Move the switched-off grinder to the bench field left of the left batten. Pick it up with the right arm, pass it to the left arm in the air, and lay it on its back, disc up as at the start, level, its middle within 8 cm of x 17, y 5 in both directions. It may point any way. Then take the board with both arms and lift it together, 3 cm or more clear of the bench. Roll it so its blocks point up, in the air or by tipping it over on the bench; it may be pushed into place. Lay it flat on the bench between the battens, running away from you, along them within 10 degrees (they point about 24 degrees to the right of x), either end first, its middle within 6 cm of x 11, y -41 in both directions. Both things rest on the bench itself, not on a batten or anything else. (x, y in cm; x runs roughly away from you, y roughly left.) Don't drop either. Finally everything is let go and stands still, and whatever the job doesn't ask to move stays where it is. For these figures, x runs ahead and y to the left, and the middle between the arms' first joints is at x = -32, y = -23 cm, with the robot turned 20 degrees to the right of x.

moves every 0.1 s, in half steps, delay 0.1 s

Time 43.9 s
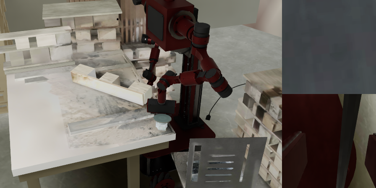C533 R488898809452575454415448503042e528788900 L530807662503595530599501488062e585702600

R497504498
R498504496
R499504497
R498504499
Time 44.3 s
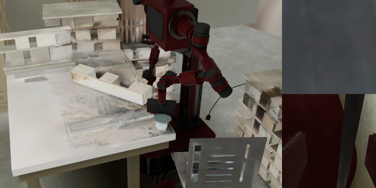C533 R488899809452575454415448503042e528789899 L530807662503595530599501488062e585702600

R498502499500500500464
R498500499500500500464
R500500500500500500488
hold
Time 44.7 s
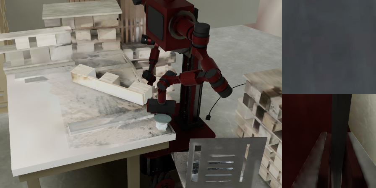C533 R487900809452575454415448503007e528789898 L530807662503595530599501488062e586702600

hold
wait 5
L503502506e500504500
L513502529503494495490e497512501
L530502559508488491490e496524502
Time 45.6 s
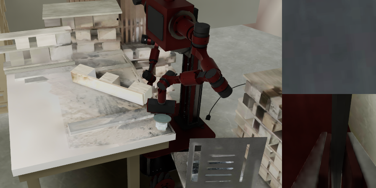C533 R487900809452575454415448503007e528789898 L530807663502595530599501489062e586704600

L543500585513486487490e499536506
L554494601515484483490e502546508
L563486614517480482490e507552511
L564478616518478481490e513554513
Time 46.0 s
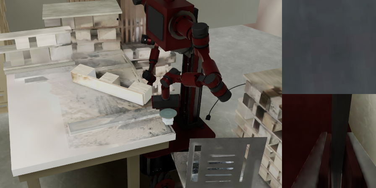C533 R487900809452575455415448503007e528789898 L540807681508592539600491500062e586711601

L564472612518478481490e517556515
L560468600517478482490e520552517
L551466583515480483490e521544515
L538470562513484487490e516534512
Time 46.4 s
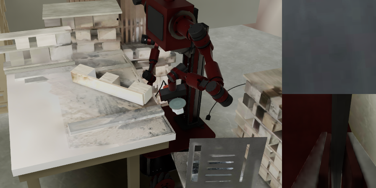C533 R487900809452575455415448503007e528789898 L552801703513585551596477515061e589721604

L522482538507490492490e512520507
L508492514e502508504
L501498505
hold
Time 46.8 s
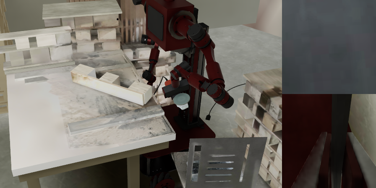C533 R487900809452575455415448503007e528789898 L556798709514582555594471520061e591726605

hold
hold
hold
L501506503501502498490e493506500
L503524506495506497490e472528509
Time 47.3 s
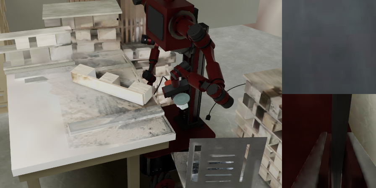C533 R487900809452575455415448503007e528789898 L556798709514582555594471520061e590727606

L504546516486512496490e446562521
L502564529481516496490e425592542
L492572546479514500490e415612562
L479572564478510506490e414624587
